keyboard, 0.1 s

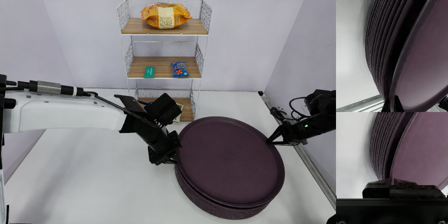R 372 478 386, -56 80 19, -82 -52 -23, 7. L 35 475 304, 52 86 -3, 84 -50 23, 5. Camera 589, 1 66 75, 100 -1 0

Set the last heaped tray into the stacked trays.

R> d3 r1 w1 z11 L> a3 r1 s1 z12
